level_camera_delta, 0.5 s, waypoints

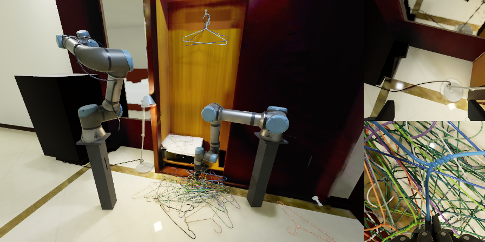R 155 983 1083, 0 100 -2, -68 -2 -74, 4. L -701 67 1307, -2 87 49, 100 0 3, 88. Camera 1149, 0 35 94, 100 -1 0

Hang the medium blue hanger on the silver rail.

R497443502500500501496
